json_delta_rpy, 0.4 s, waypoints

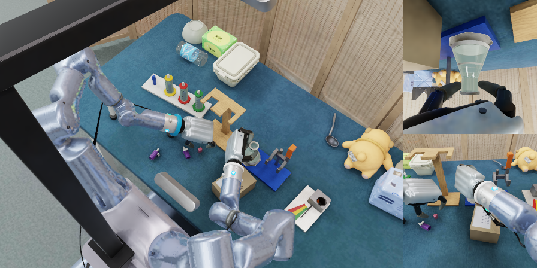R 457 -27 81, 75 -42 -51, 49 87 0, 28, tips 3 74 131, 5 125 138, -7 87 84, -25 86 81, -44 91 80. L 359 127 34, 0 0 -100, 65 -76 0, 43, tips -1 62 137, 1 127 145, 11 83 87, 29 84 82, 48 90 80. Camera -112 -302 1196, 38 34 -86, 67 -74 0

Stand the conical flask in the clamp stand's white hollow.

{"right": {"position": {"x": -1.9, "y": 2.3, "z": -9.0}, "rotation": {"roll": -0.4, "pitch": -0.2, "yaw": 0.3}, "grip": 0.00, "thumb": {"thumb_x": 0.1, "thumb_y": 0.0, "thumb_z": 0.0}, "index": {"index_x": 0.0, "index_y": -0.3, "index_z": -0.1}}, "left": {"position": {"x": 0.3, "y": 0.1, "z": -16.0}, "rotation": {"roll": -0.8, "pitch": 0.3, "yaw": 0.7}, "grip": 0.30, "thumb": {"thumb_x": 0.1, "thumb_y": 4.3, "thumb_z": -0.8}, "index": {"index_x": 0.2, "index_y": -4.9, "index_z": -1.1}}}
